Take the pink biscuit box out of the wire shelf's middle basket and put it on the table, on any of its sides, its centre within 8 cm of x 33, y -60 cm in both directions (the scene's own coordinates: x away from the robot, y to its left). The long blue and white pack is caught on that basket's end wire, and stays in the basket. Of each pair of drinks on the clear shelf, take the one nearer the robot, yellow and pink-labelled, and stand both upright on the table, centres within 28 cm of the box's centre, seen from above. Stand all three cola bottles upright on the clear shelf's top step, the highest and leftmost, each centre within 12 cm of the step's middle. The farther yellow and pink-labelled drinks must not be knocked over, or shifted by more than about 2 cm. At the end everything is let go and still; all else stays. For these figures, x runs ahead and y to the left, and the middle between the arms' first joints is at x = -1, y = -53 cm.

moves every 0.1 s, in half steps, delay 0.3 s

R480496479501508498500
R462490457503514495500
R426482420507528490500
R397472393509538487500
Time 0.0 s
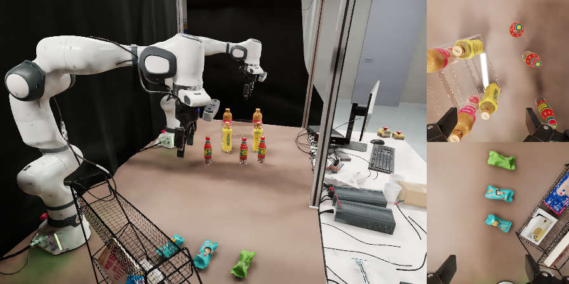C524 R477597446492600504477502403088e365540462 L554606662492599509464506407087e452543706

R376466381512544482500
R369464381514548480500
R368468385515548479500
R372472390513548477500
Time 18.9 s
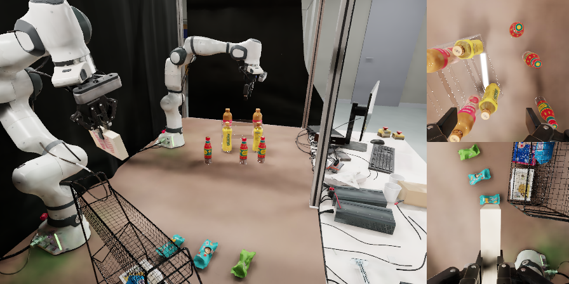C524 R422577434513597518437522426018e319548481 L554606662492599509464506407087e452543706

R561612641495496494490
R560612638495496494490
R559610637495496494490
R560608636493496495490
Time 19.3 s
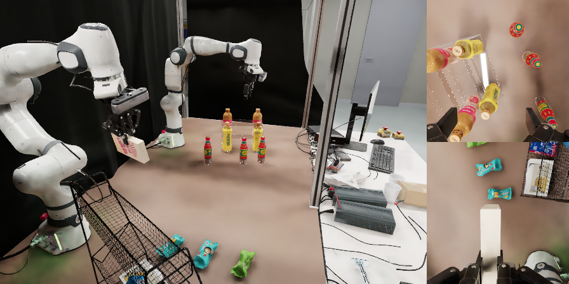C524 R431592456509599515439517423018e316551485 L554606662492599509464506407087e452543706

R561608637495496497490
R564608636497496498490
R566608637498494499490
R569608637498494499490
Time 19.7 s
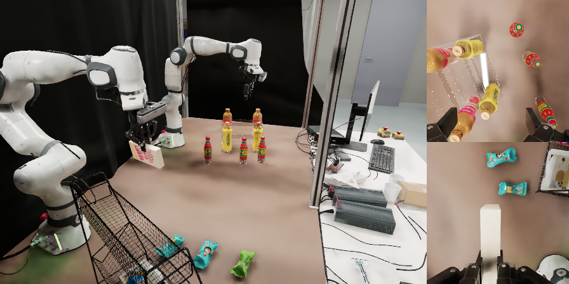C524 R439608476507599509441512420018e316551487 L554606662492599509464506407087e452543706

R569608640500496500490
R568606641499496502490
R570602645501496503490
R574598646501496503490
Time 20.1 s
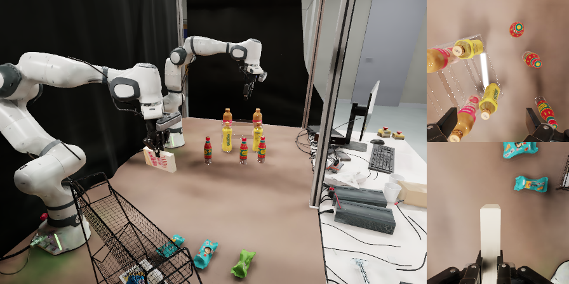C524 R447624496505600504445506417018e324548487 L554606662492599509464506407087e452543706

R578598641498496503490
R582600639498496503490
R581606640
R578612644508498503490
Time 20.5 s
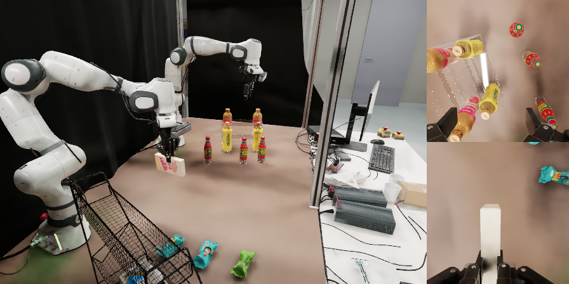C524 R453640516502600500447501415018e340543485 L554606662492599509464506407087e452543706

R572628642514500505490
R562646642519502508490
R542670626519502511490
R527684609515500510490
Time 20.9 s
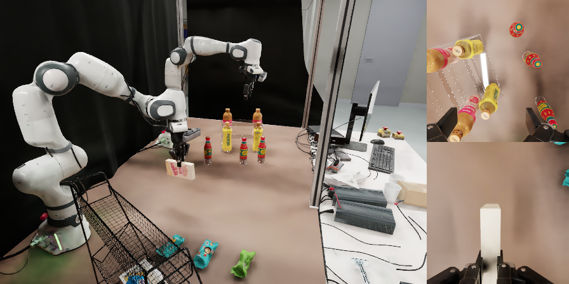C524 R463655532504600491449495414018e368542477 L555606662492599509464506407087e452543706

R512658581510500507490
R507624561505500503490
R504570544
R503528534
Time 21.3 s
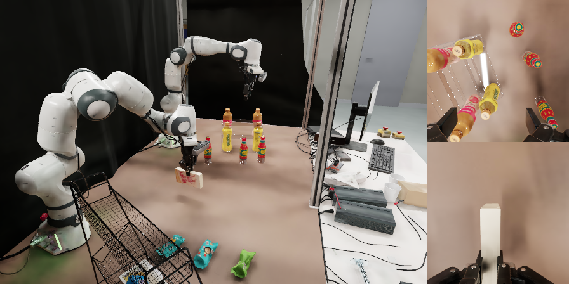C524 R470677545500600498449498414018e399553467 L555606662492599509464506407087e452543706

R502504528502498494490
R501496523503496492490
R498496520502496494490
R495500518502496494490
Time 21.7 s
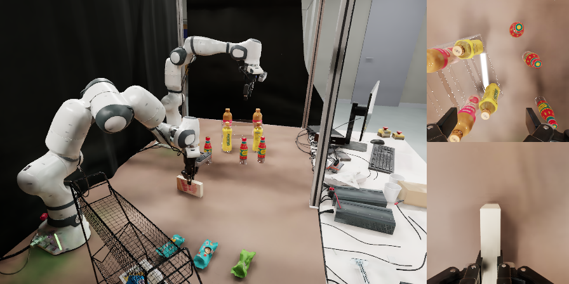C524 R471690549497600499448497415018e410562468 L555606662492599509464506407087e452543706

R495500518502496494490
R493500517502496494490
R493500517502496494490
R493500517502496494490
R493500517502496494490
R493500517502496494490
R491502513499496494490
R492502504
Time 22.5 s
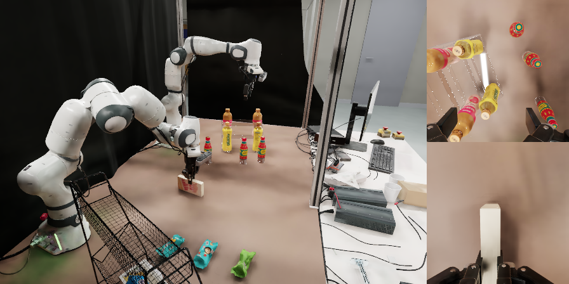C524 R472689549497600500448498415018e410562469 L555606662492599509464506407087e452543706

R494498498
R497496493
R498496492
R498496492
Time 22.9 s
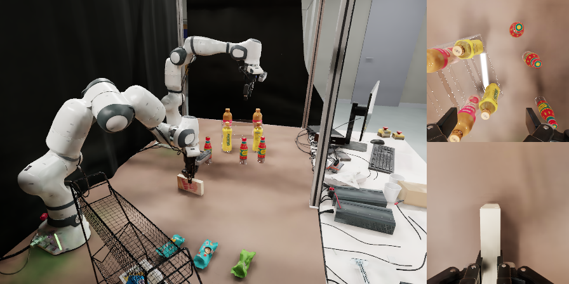C524 R471690552499600501449500414018e410562470 L555606662492599509464506407087e452543706

R498496492
R497496493
R496498495
R495498497
hold
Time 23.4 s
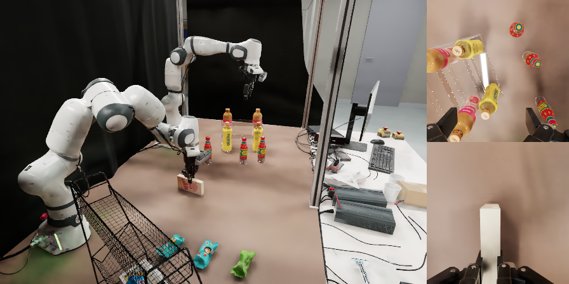C524 R472689552499600500449500414018e410562470 L555606662492599509464506407087e452543706

hold
hold
hold
hold
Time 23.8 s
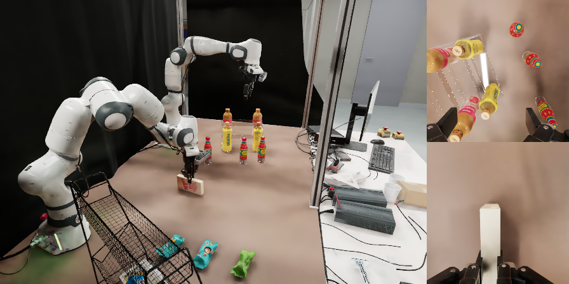C524 R471689551500600499449500414018e409561471 L555606662492599509464506407087e452543706

R500508500 L484510523498494499472
R502512501 L470520547497490498472
R502518501 L443538587495480494476
R501522503 L420550620492472490486
R501522503 L398560641491466489500
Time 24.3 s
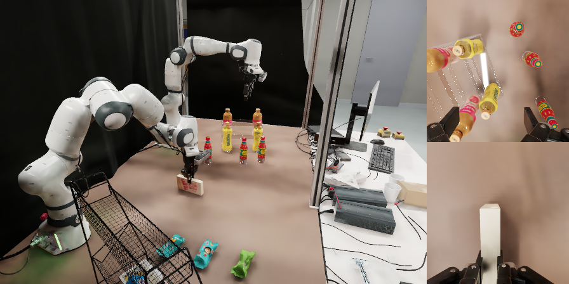C524 R471689551500600499449500414018e408561471 L554607662492599510465506407079e450542707

R498520503 L382564650489464488500
R498520503501500503540 L379566645489464485500
R498520503501500503540 L379568638487464484500
R496520502501500503540 L396558608489470485500
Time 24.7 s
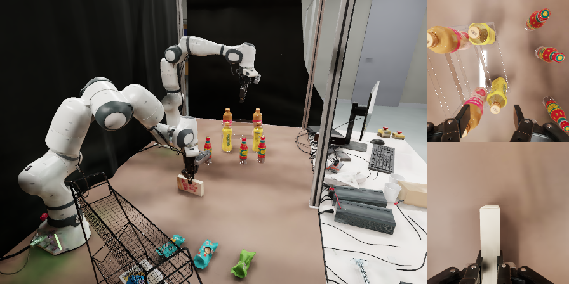C524 R471690551501600499449500414018e409561471 L547613679492599508477506403060e438540712

R497516505503500502532 L416548583490474486500
R497486508503500502523 L445530545492484490500
R500456507503500502515 L470516516494490491500
R496406502502500504506 L486508500496494492500
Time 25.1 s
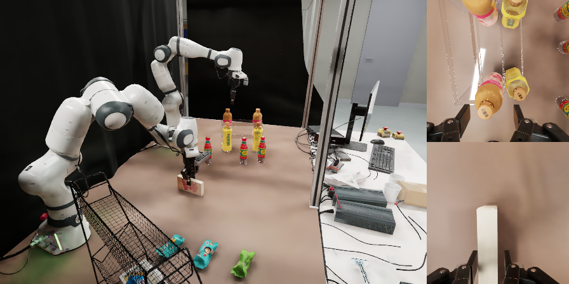C524 R471691550501600499449499414041e408561471 L533622700496600503493503400060e418539718

R492362494 L495506494496496495500
R474338463 L497504493496496495500
R459332436497498505500 L500502493498496496500
R435354400495496504500 L500502493498496496500
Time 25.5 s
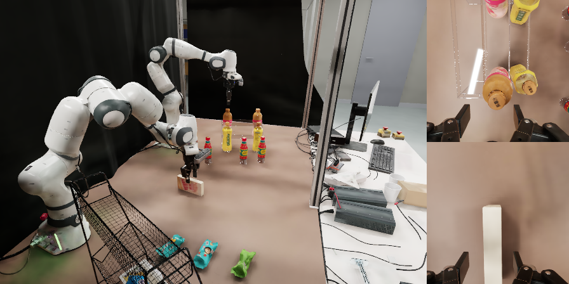C524 R472685552502600501448502414060e405558471 L528624705498600502497502400060e410541720

R414380371493496503500 L500502493
R403404348491496503500 L500502493
R399418333488496499500 L500502493
R405416335487496494500 L500502493
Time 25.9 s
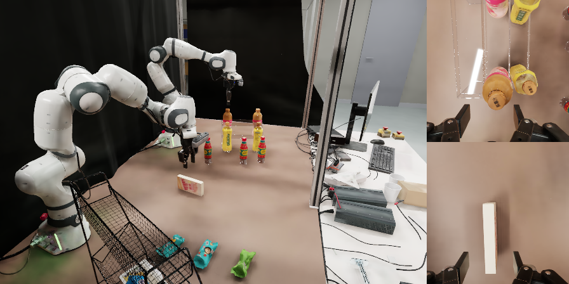C524 R469661547501600504448504415060e387547470 L528625705498600502497502400060e410541720

R412406345490496490500 L497502493
R421416382491496492500 L496500495
R425438415497496498500 L495498497
R444470454499494502500 L497498498
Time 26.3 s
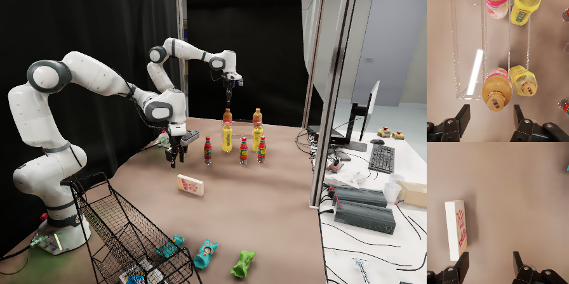C524 R457650525498600502447501415060e355541480 L528625704499600501498501400060e410541720

R459494482503494507500 L498498496
R474508499503494509500
R480514508505494511500
R482512512506492512500
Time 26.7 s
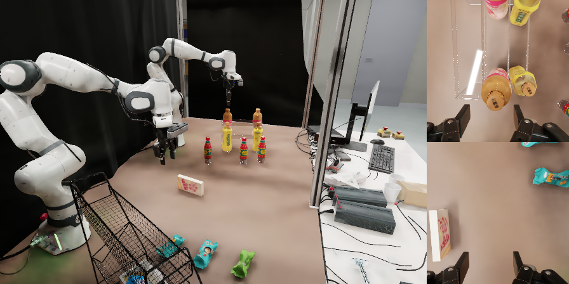C524 R449639511505600498447501415060e332545486 L528625704499600501499501400060e409541720

R484512513506492512500
R484510513505492511500
R485510514505494511500
R485510514505494511500
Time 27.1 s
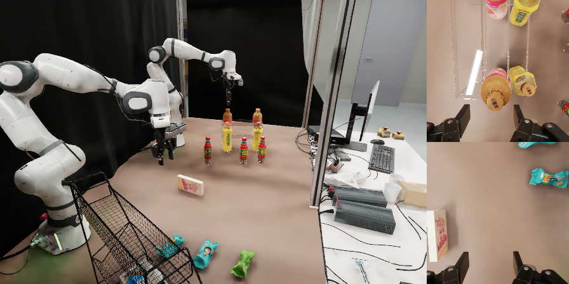C524 R448639510505600497447500415060e330546487 L528625704500600501499501400060e409541720

R485510514505494511500
R485510514505494511500
R485510514505494511500
R488508511505494511500
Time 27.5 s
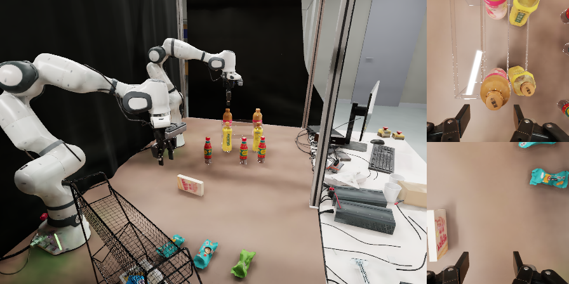C524 R448639510505600497447500415060e330546487 L527625704500600501499501400060e409541720

R493506510504496508500
R500504507501498506500
R501502506
R501502506
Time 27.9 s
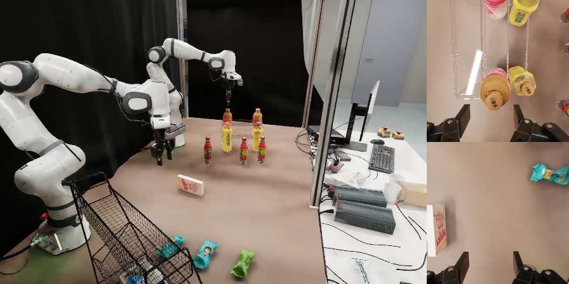C524 R446640510502600499448500414060e330546487 L527625704500600501499501400060e409541720

R504500505
R504500505
R504500505
R504500505
R504500505
R504500505
R505498503
R504498501
R504498498
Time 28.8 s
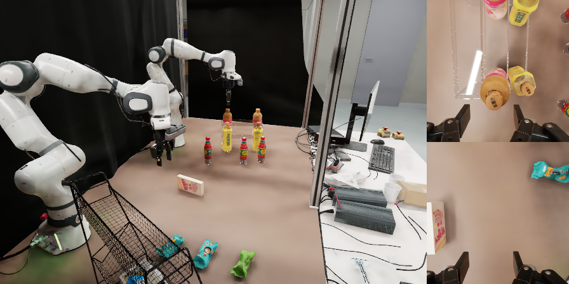C524 R446640511501600499449500414060e331545487 L527625704500600501499501400060e409541720

R502498497
hold
hold
hold
